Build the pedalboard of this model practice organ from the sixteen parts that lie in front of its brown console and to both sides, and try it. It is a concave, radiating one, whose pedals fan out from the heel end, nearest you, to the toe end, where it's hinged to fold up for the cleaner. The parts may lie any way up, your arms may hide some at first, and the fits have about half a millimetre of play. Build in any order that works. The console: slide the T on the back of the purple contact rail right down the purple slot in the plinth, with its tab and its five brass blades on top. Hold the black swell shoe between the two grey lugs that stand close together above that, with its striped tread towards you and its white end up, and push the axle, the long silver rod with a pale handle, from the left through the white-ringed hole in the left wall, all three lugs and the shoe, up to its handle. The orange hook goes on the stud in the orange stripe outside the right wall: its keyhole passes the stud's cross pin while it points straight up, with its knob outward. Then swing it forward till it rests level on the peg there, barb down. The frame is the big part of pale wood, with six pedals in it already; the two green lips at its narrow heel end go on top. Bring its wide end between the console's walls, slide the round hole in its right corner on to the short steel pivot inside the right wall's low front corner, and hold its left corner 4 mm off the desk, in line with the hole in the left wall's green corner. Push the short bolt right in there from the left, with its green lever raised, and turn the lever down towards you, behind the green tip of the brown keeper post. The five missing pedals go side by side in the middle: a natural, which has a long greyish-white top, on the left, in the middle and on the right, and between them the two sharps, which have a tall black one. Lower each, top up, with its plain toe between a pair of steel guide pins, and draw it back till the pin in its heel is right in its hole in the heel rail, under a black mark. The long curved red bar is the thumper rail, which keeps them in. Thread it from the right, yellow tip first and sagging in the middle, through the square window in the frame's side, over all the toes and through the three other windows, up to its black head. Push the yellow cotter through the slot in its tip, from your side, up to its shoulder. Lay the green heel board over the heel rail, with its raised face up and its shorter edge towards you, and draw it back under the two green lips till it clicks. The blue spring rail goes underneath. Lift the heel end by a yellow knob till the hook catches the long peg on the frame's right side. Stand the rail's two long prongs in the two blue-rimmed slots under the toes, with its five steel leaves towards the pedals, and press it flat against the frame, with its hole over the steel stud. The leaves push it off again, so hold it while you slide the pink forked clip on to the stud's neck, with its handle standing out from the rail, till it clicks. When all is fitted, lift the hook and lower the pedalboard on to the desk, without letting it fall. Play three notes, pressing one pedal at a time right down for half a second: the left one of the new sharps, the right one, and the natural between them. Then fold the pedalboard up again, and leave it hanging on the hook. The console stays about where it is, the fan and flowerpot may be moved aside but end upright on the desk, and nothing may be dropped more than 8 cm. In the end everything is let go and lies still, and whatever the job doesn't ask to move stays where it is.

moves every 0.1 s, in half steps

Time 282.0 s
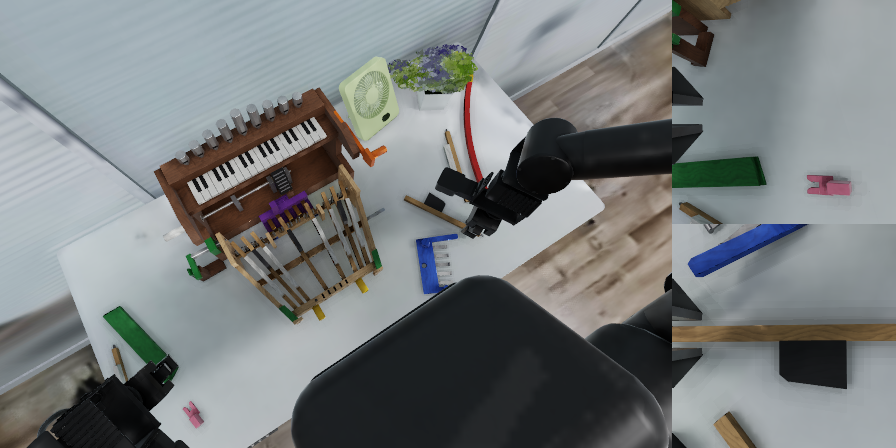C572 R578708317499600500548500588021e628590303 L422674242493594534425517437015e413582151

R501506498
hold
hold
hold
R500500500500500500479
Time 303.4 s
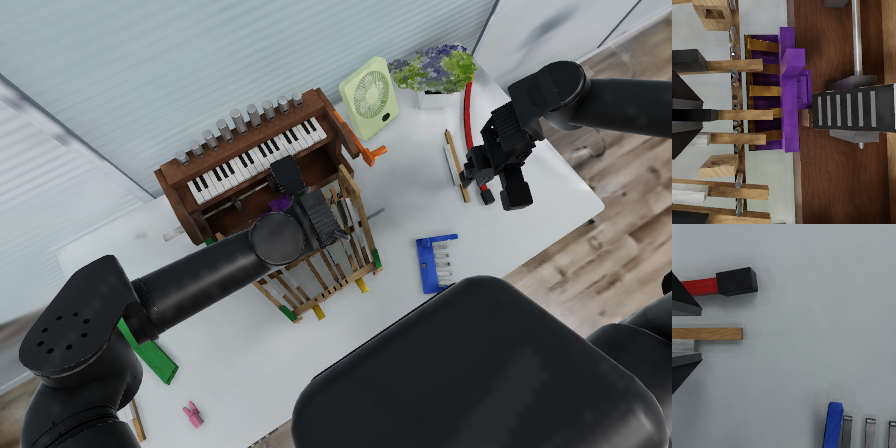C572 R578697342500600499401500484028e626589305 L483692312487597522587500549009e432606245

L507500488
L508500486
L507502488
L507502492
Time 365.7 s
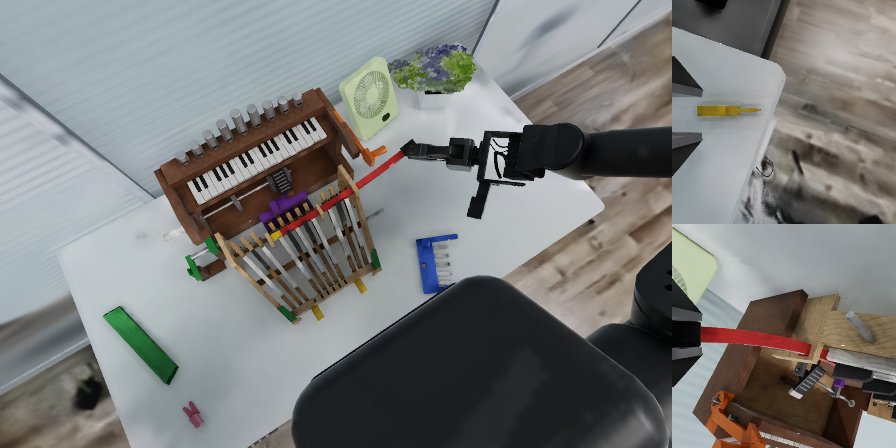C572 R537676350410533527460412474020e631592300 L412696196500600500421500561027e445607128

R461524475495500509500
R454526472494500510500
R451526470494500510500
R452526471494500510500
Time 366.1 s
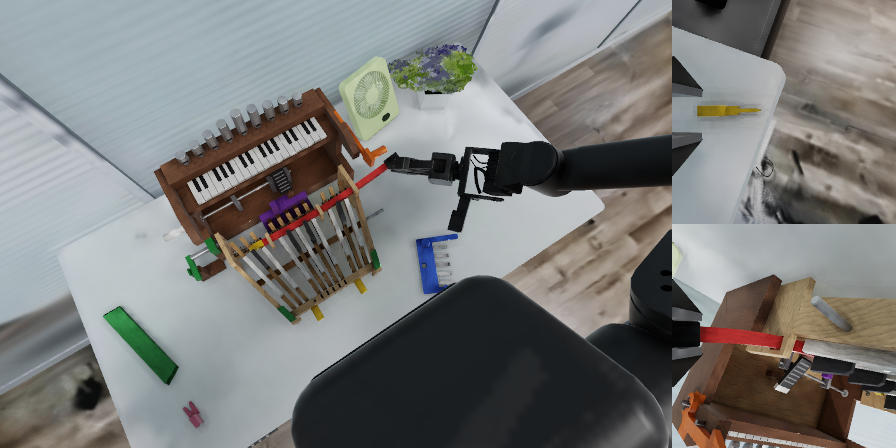C572 R528681345407528526466409477020e626599302 L412696196500600500421500561027e445607128

R450524471494500510500
R453520473495500509500
R470512483e490528497
R477510487497500505500e492526493
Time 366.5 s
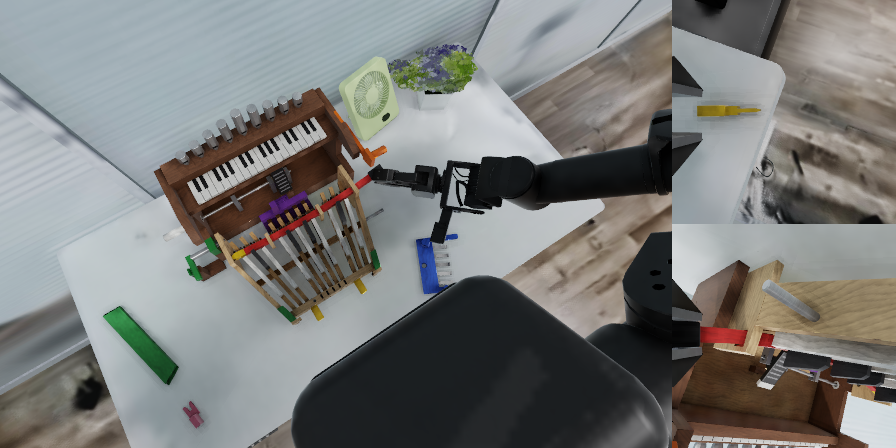C572 R520685340406524525471406480020e622605303 L412696196500600500421500561027e445607128

R476510486497500505500
R474510485497500505500
R478508490
R489504496
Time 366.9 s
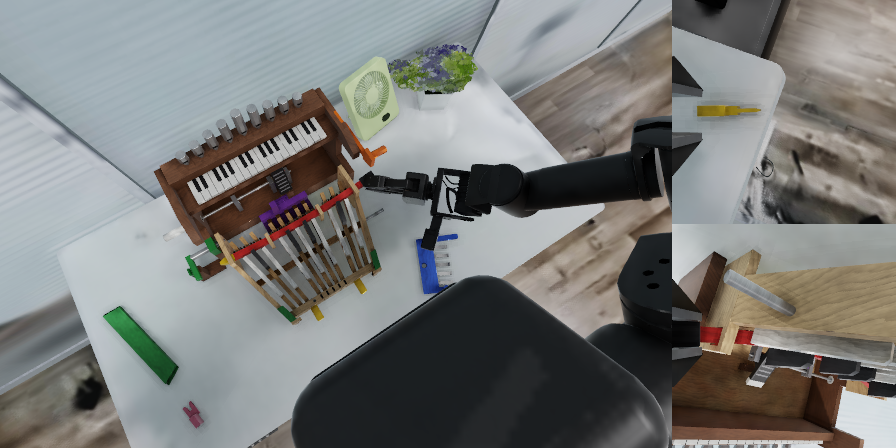C572 R515686337405522524474405482020e620609303 L412696196500600500421500561027e445607128

R492502498501502503500
R490504497
R489504496498500503500
R489504496
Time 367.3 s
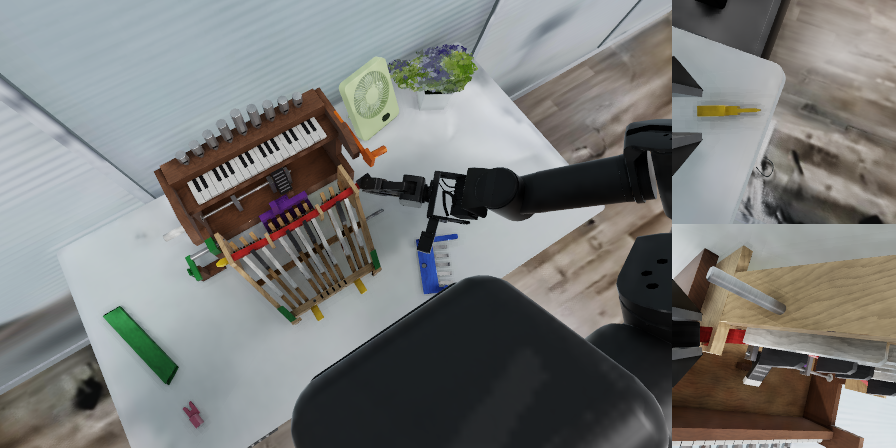C572 R514687336405520524475405483020e619610304 L412696196500600500421500561027e445607128

R487504495
R487504495499500502500
R492502498
R494502499
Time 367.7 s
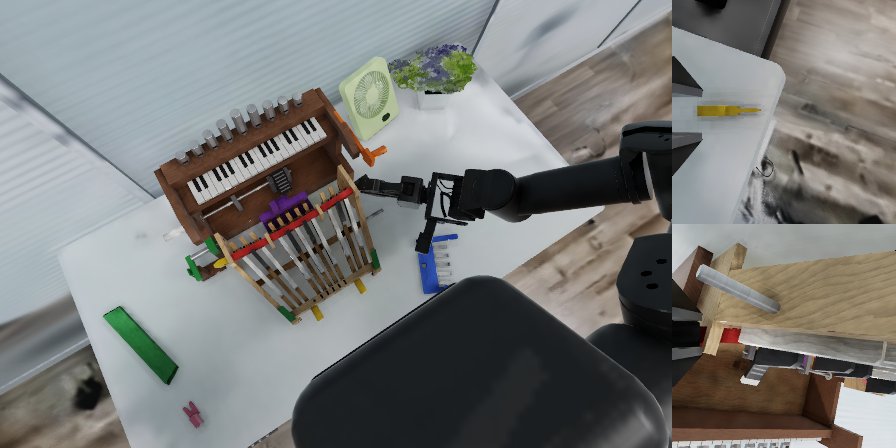C572 R513687336405519524477404483020e618611304 L412696196500600500421500561027e445607128

R494502499
R494502499
R494502499
R494502499
R494502499
R494502499
R494502499
R494502499
R494502499
R494502499
R494502499
R497502498500500500514
R498502499500500500514
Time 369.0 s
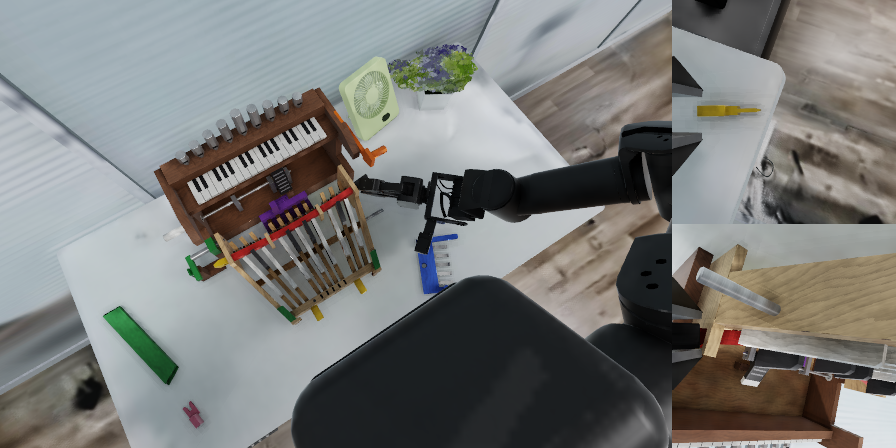C572 R513688336405519524476404483027e618611304 L412696196500600500421500561027e445607128

R498500499500500500510
hold
hold
hold
R522494490 L501520498500498500500
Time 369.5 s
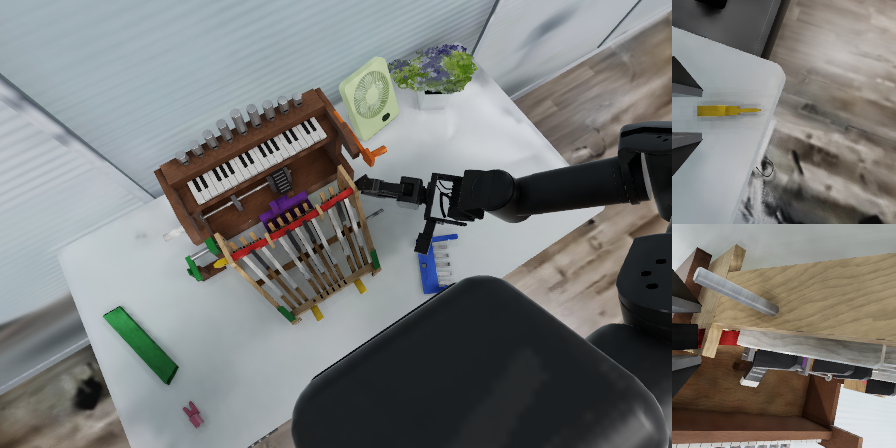C572 R513687335405519524477404483033e619611303 L412697196500600501421499561027e445607128

R540490482 L504536498
R537496487 L505530496499498497500
R529496489 L501522498
R529494489 L499520502
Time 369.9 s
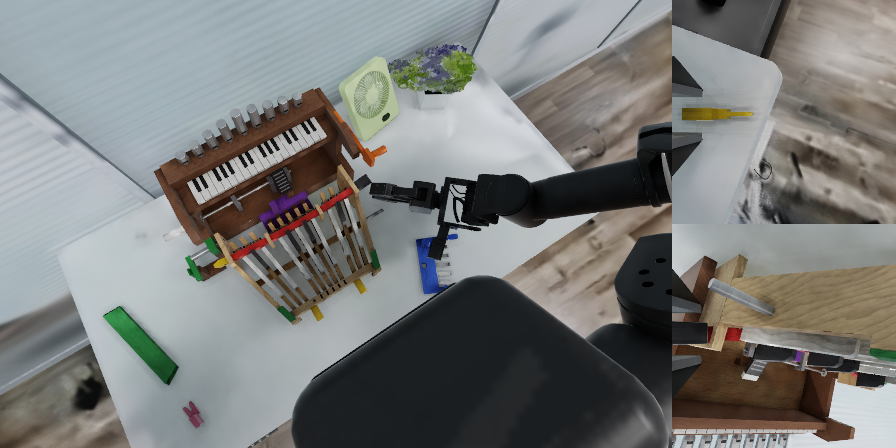C572 R519686332405519524477404483033e623608302 L412702195500600500420500560027e445608129

R531498490 L502518501
R525498493 L501514503
R516498496 L500512500500498500500
R510498499 L500512500
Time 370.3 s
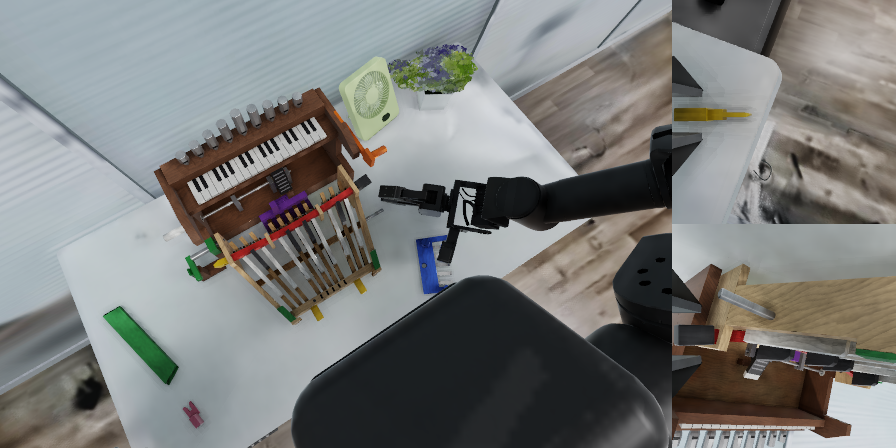C572 R524686330405519524477404484033e625606301 L413705195500600500420500560027e444610130

R504498500 L500514500
L500514500
L500514500
L499514502
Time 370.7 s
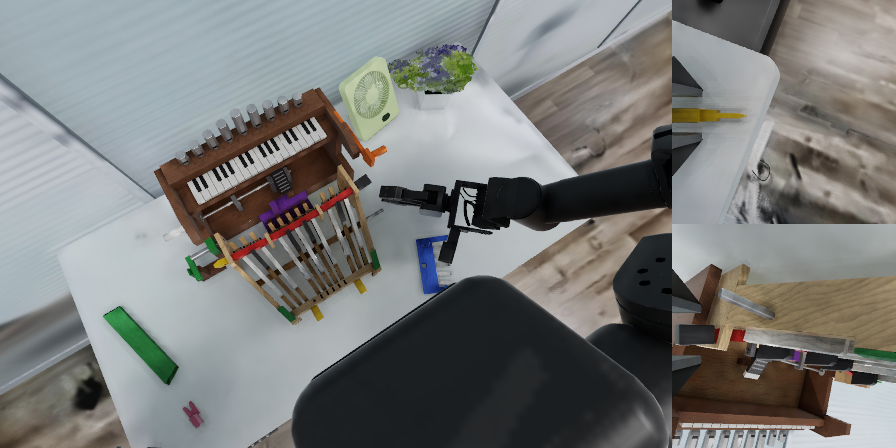C572 R524685330405519524477404484033e625605300 L413708195500600500420500560027e444611130

L501510503
L501504503
hold
hold
hold
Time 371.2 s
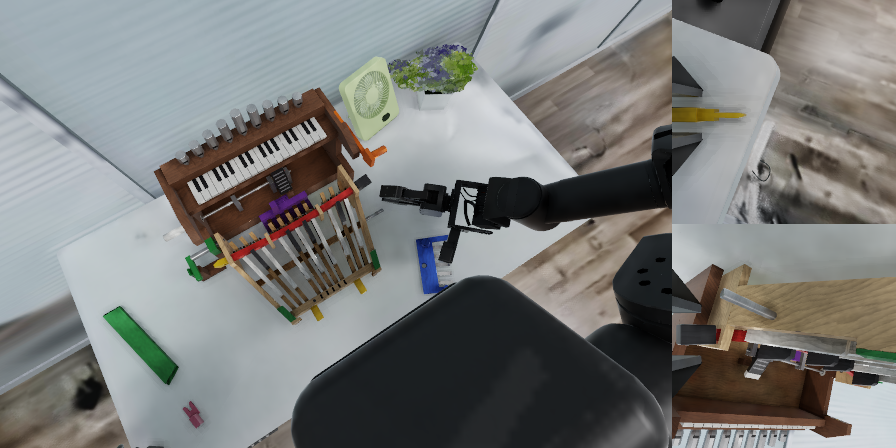C572 R524685330405519524477404483033e625605300 L413709195500600500420500560027e444612131

L500500500500500500472
L500500500500500500472
L500500500500500500484
L500500500500500500490
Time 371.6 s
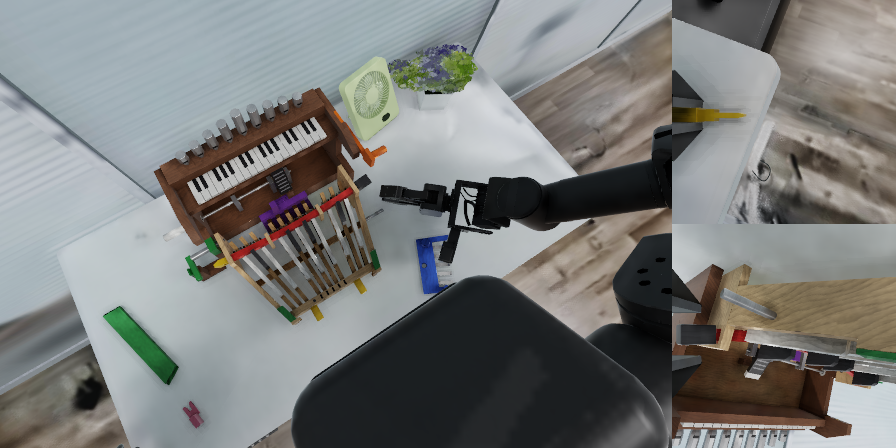C572 R524685330405519524477404483033e626605300 L413709195500600500420500560011e444611130

L500500500500500500490
L500500500500500500490
R501502498491496488500 L500476500
R504504498483492474500 L500450500
R505494503484492472500 L508442518509512500490
R505490503484492472500 L518444533519522499490
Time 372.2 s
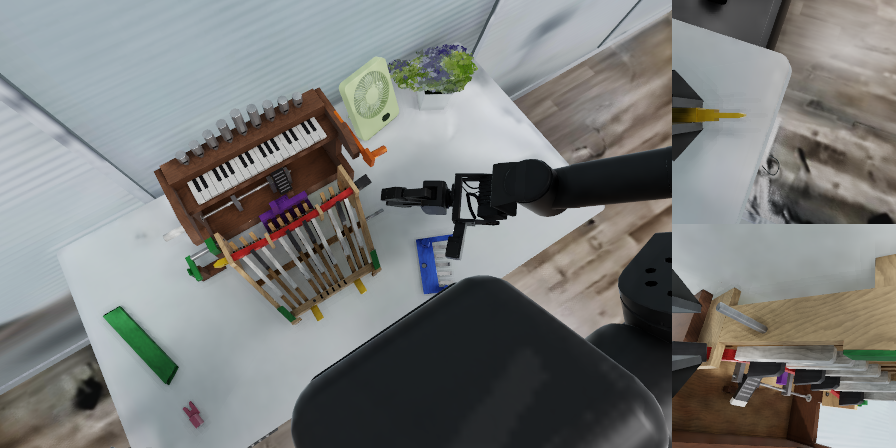C572 R526688328410540515459409494033e628600301 L414699199501600505424497565011e445608128

R510492499484490472500 L522458538524526498490
R512490500483490474500 L519470539525526500490
R514492499483492474500 L520476537523526499490
R516494500484492472500 L521478540524526498490
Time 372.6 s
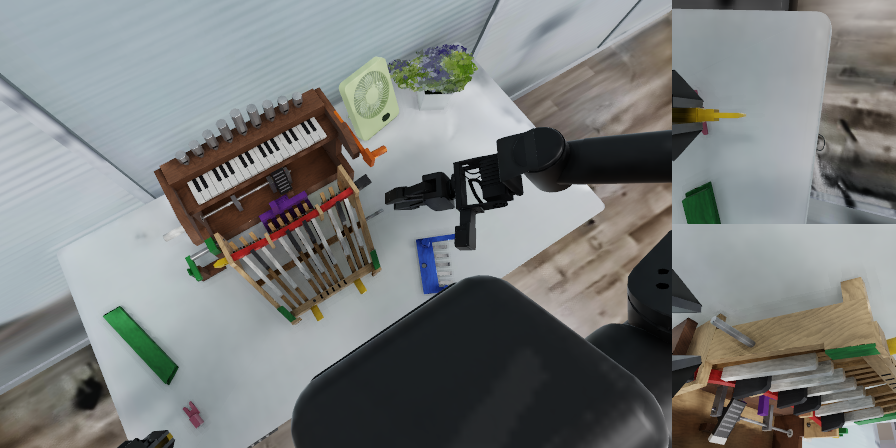C572 R529688326418557503443418502033e629595301 L418693207504598522437486576011e449604125

R520496497484492472500 L518480540523526499490e515500495
R520494497484492472500 L518482538523526499490e510504499
R521496496484490472500 L516484541525524500490
R521494496483490474500 L515486543523524499490
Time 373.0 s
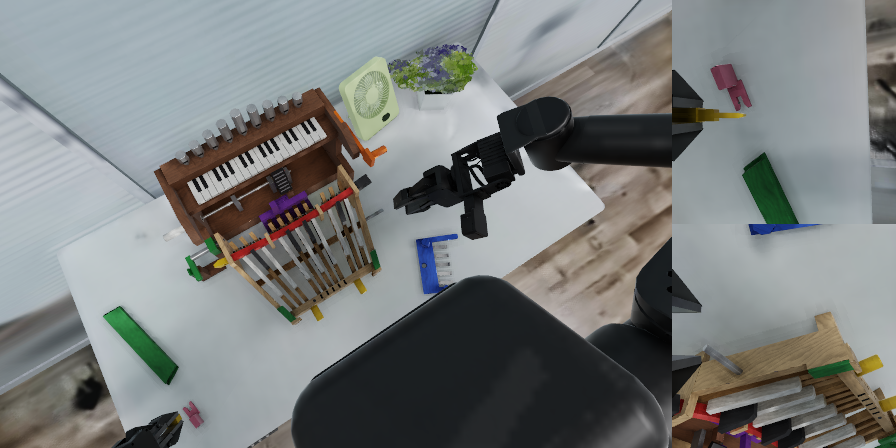C572 R535688323436575487423436508033e627594303 L423689218512591540454469584011e450604124

R522496494483492474500 L518486545523526499490
R522498494484492472500 L516484544525528500490
R521498491482490471500 L519488543523528499490
R520496493482490471500 L516490544523526499490
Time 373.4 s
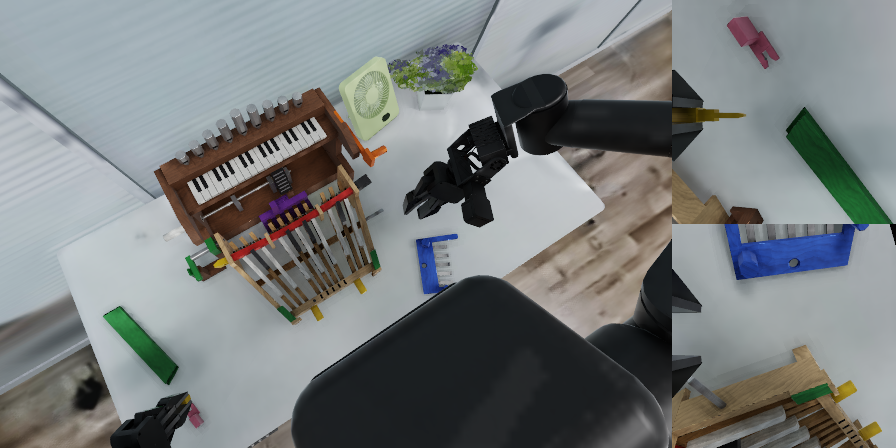C572 R541688320456585471410457510033e624595306 L427686227522582553471454584011e445604127

R522498494484492472500 L518488545523528499490
R522500490483492474500 L518490545523528499490
R522500490481490473500 L517490547525528500490
R521500491482490471500 L517490547525528500490
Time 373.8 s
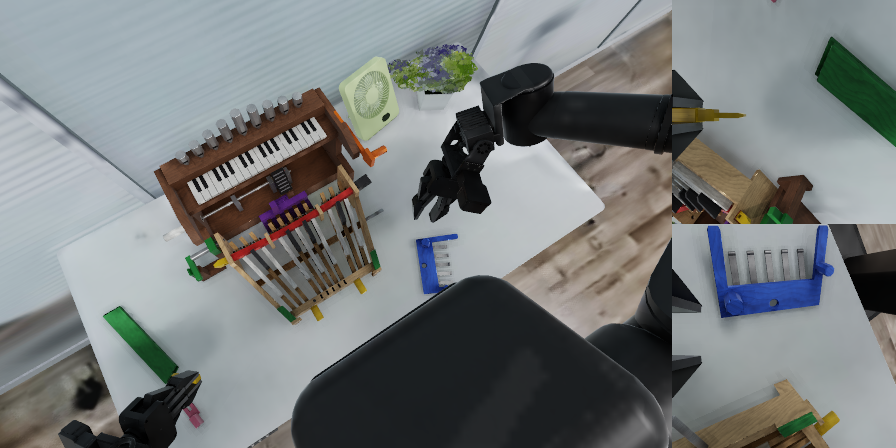C572 R547689317477587457403479509033e618598310 L432683237534571562487438578011e436606133

R518500492482490471500 L517492547523528499490
R517500491481492473500e465528512 L516492548522528501490
R514500492481492473500e464530511 L516492548524528502490e458518550
R512502491481492473500 L515490550525528500490e462524554
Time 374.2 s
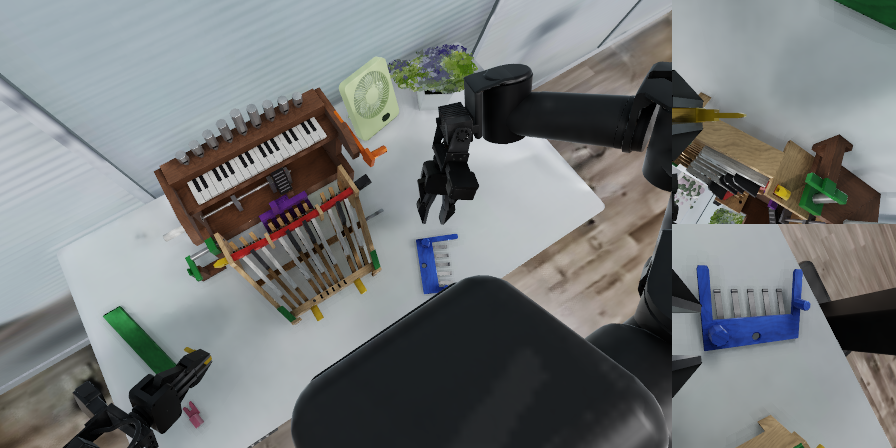C572 R552688315499583444400501503033e611603313 L437682246548559565502425567011e427609142

R510502494482490471500 L516490553525528500490
R509502496482490471500 L512488555527528501490
R504500498482492471500 L513488558528528500490
R501500498480492470500 L513488562528526500490
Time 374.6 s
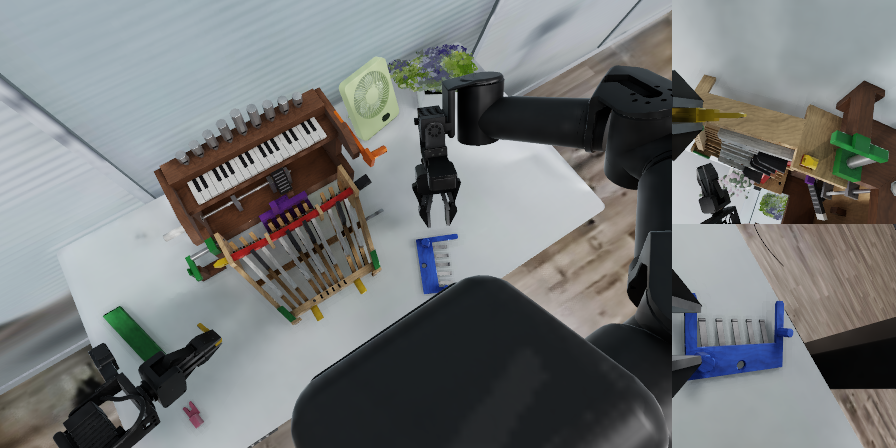C572 R554688314519573434402521495033e602607315 L441681253560549563512416553011e422616153

R497500501489496482500 L513488565528526500490
R495502501e480488511 L516488564528526500490
R498500503e489480512 L515488566528526500490
R501498507 L517490567529526498490
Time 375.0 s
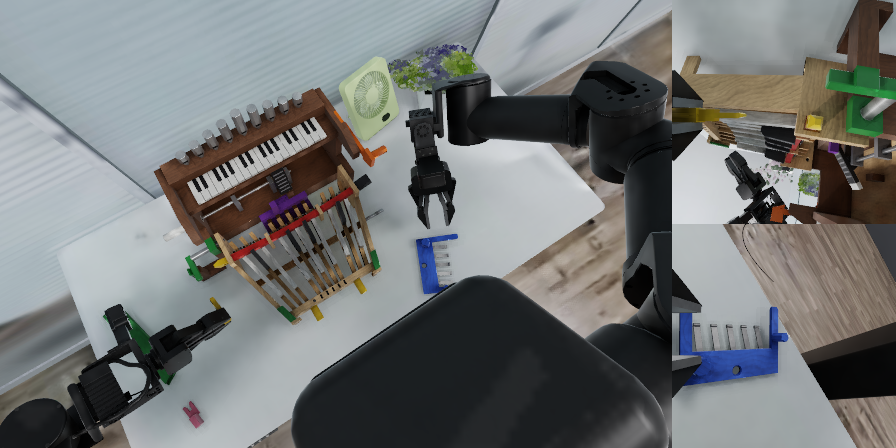C572 R554689314526568431404529493033e596607318 L445681265574535557521407530011e422628171

R499498506 L515498566526522499490
L514502556521518500490e486504573
L514504545516516500490e483492557
Re490484510 L505514528508510502490
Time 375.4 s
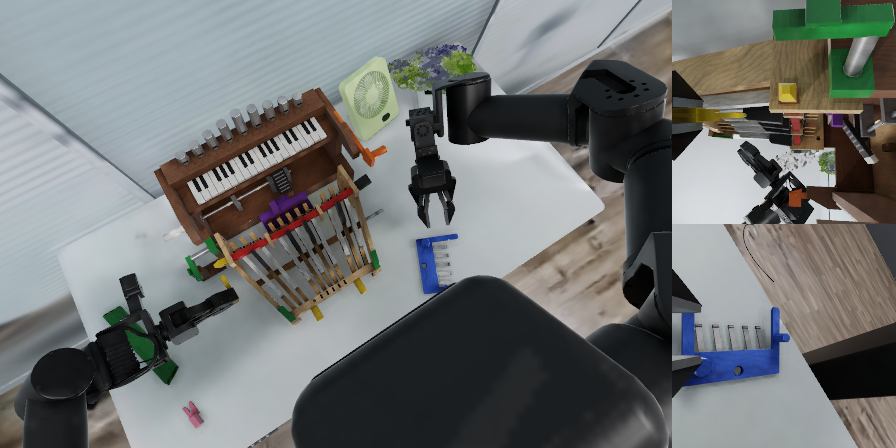C572 R554689314526568431404529493033e596607318 L448682274581528551523404515011e421630183

Re489480512 L501516523
R501498505 L500516516
L500514512
L501512510
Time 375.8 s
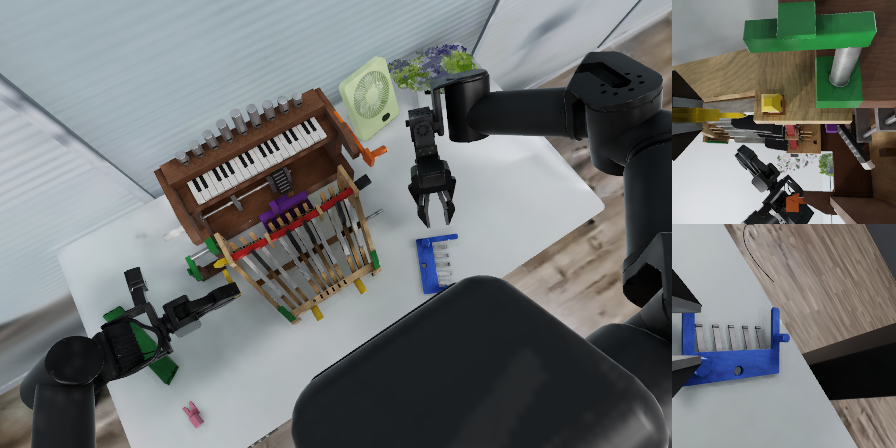C572 R554689314526568431404528493033e594605319 L447686277582527551524404514011e421631188

L501510510e495494513
Re492486507 L501510510e492492514
Re491484508 L498512508
R502498504 L499508506
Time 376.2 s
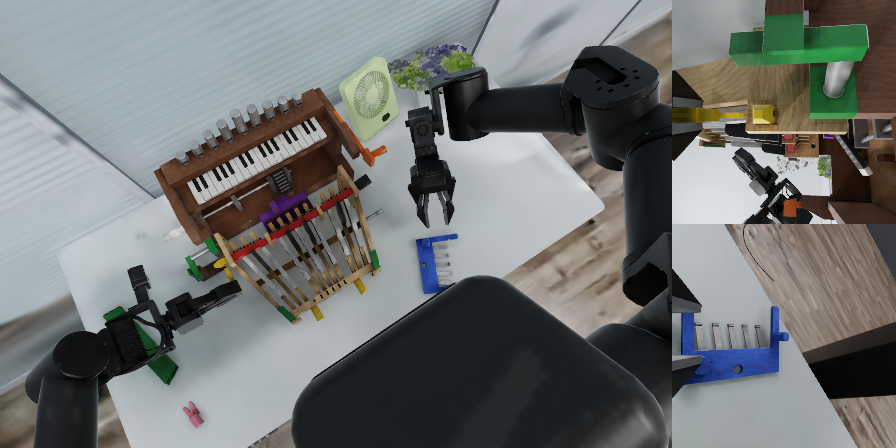C572 R554689314525568431404528493033e593603320 L447688279582527551524404514011e421630190

L500504504
hold
hold
hold
L501500510502502501490
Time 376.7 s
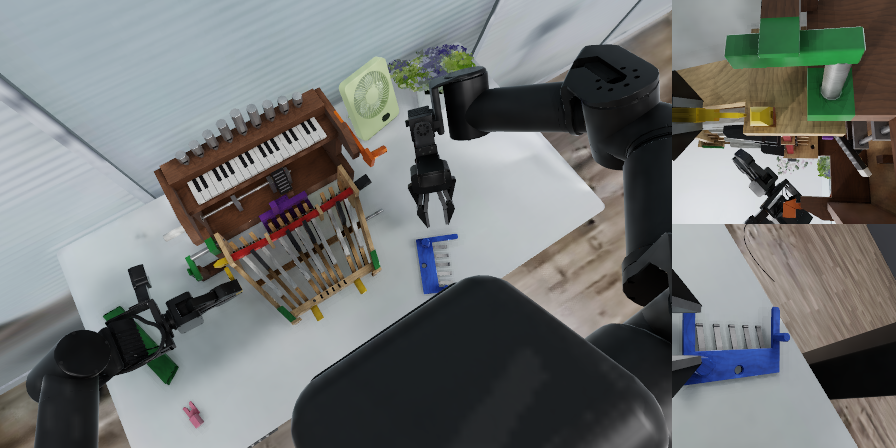C572 R554688314525568431404528493033e593603320 L447688279582527550524404514011e421630191

L499502513
L499500513500502500490
L496500511
L496498511
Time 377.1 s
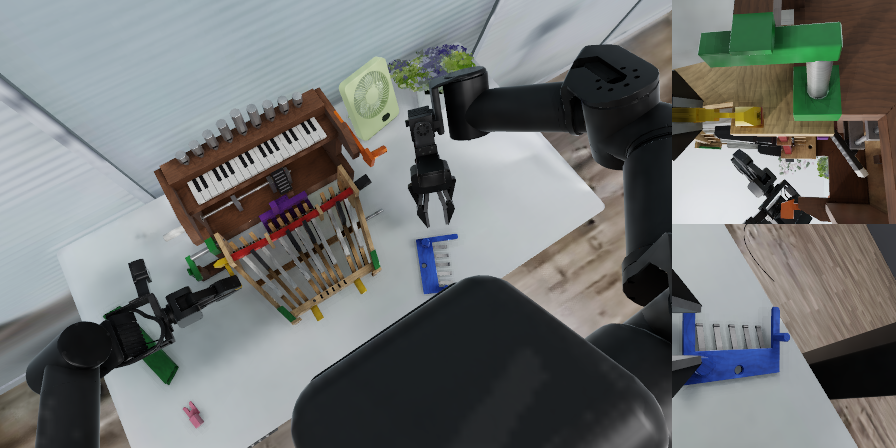C572 R554688314525568431404528493033e593603320 L447688281582527550524404513011e421630194

L495498513
L496500511
L496498507
hold
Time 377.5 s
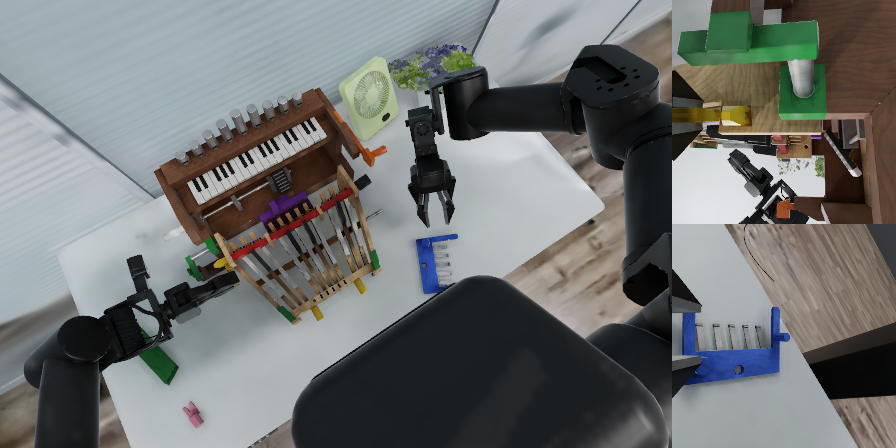C572 R554688314525568431404528493033e593603320 L446688283582527550524404513011e421630197

hold
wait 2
L498500503
L495500509
L496500511
